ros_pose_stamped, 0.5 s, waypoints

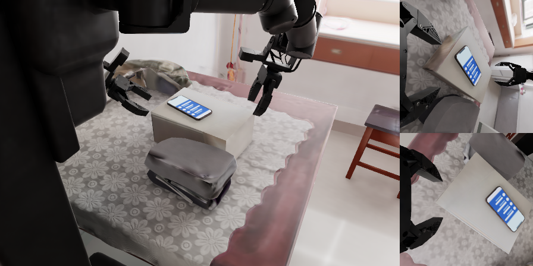R 474 -298 156, -16 27 -95, 86 51 0, 92. L 328 29 147, 39 -69 -61, -87 -50 0, 103. Camera -463 -568 749, 72 37 -59, 46 -89 1
right_pose: {position: {x: 0.4742, y: -0.2981, z: 0.1555}, orientation: {x: -0.490, y: -0.858, z: -0.078, w: 0.136}}
right_gripper: {position: 0.0920}
left_pose: {position: {x: 0.3276, y: 0.0290, z: 0.1475}, orientation: {x: 0.775, y: -0.450, z: 0.384, w: 0.223}}
left_gripper: {position: 0.1026}

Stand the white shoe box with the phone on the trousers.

right_pose: {position: {x: 0.4693, y: -0.2922, z: 0.1106}, orientation: {x: -0.496, y: -0.854, z: -0.080, w: 0.136}}
right_gripper: {position: 0.0919}
left_pose: {position: {x: 0.3467, y: 0.0001, z: 0.1048}, orientation: {x: 0.732, y: -0.437, z: 0.449, w: 0.266}}
left_gripper: {position: 0.1030}
